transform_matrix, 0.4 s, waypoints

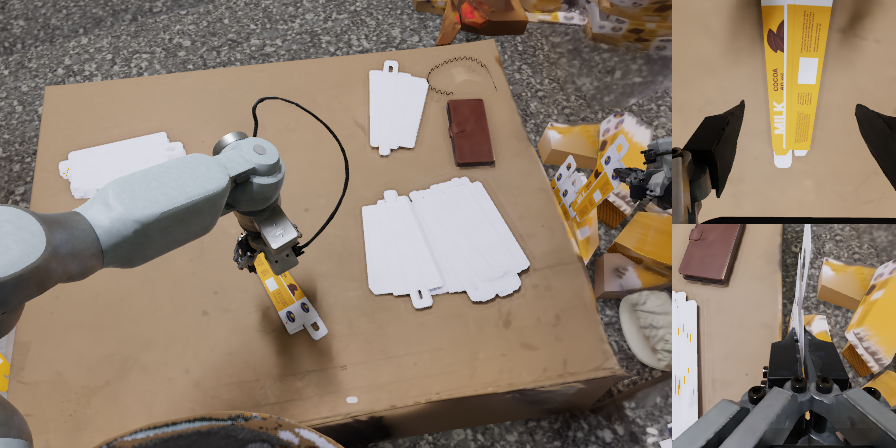R 548 -609 207, 71 3 -70, 5 -100 1, 3. L 527 13 88, -1 0 -100, -38 92 0, 69. Camera 103 -36 1051, 45 -7 -89, -16 -99 0
right matrix: 0.697 0.050 0.715 0.548 0.042 -0.999 0.029 -0.609 0.715 0.009 -0.699 0.207; gripper: 0.003
left matrix: -0.924 -0.382 -0.007 0.527 -0.382 0.924 -0.003 0.013 0.008 0.000 -1.000 0.088; gripper: 0.069

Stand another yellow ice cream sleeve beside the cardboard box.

right matrix: 0.703 0.043 0.710 0.543 0.032 -0.999 0.028 -0.609 0.711 0.003 -0.703 0.179; gripper: 0.000
left matrix: -0.923 -0.386 -0.007 0.528 -0.386 0.923 -0.005 0.013 0.008 -0.002 -1.000 0.088; gripper: 0.070
